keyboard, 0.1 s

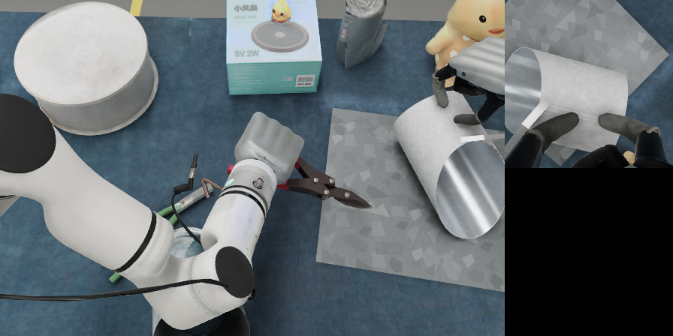R 303 623 386, -18 98 -11, -55 -1 83, 20, tips 11 99 112, 1 121 140, -13 87 93, -29 86 83, -46 85 74. L 25 667 289, -5 100 -6, 39 8 92, 14, tips -14 102 112, 1 122 141, 11 88 85, 26 89 73, 44 91 67. Camera 751, 0 91 42, 100 0 0

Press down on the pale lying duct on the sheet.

R> x1 L> d22 f4 e5 x14
